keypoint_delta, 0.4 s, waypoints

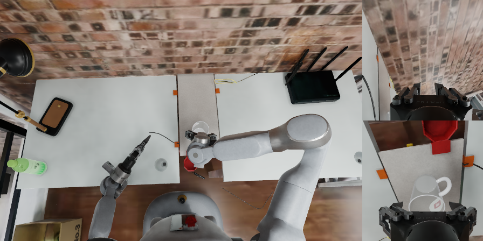R 97 1056 283, 8 87 49, -99 1 14, 101. L -153 1005 244, 61 -27 75, 2 -94 -35, 31. Camera 1148, 0 95 31, 100 0 0

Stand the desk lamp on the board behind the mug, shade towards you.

R496461479493500502502498499 L500500500500496499500504501
